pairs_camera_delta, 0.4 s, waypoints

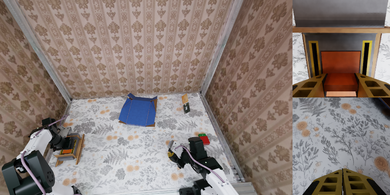R 134 317 766, -67 16 72, 48 -65 59, 0. L -472 295 825, -2 57 82, 100 -7 7, 36. Camera 896, -1 -67 -74

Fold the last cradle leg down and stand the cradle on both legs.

R: position x=-2 y=-3 z=-2 rotation rx=+1.2 ry=-1.0 rz=+0.2 | L: position x=+0 y=-4 z=+5 rotation rx=+1.5 ry=+1.0 rz=+0.2 grip=-36
